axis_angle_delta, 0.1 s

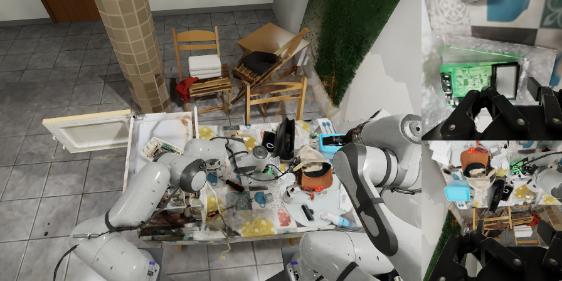R 349 -408 584, 48 0 -88, 1 100 1, 89. L 496 -198 39, 16 -6 -98, -9 99 -8, 58. Camera -137 34 1319, 56 1 -83, 0 -100 -1

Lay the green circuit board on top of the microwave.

left position: 0.6 -0.7 -0.9; rotation: -0.48 -0.75 -0.46 1.2; gripper: 1.8
